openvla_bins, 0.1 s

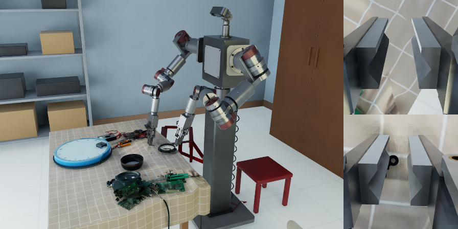R -149 188 2096, -15 95 26, -44 -30 85, 14. L 38 163 1799, -26 82 52, 65 -25 72, 17. Camera 916, 0 -94 -34

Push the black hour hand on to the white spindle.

128 129 128 128 127 127 42 128 128 128 128 128 128 57
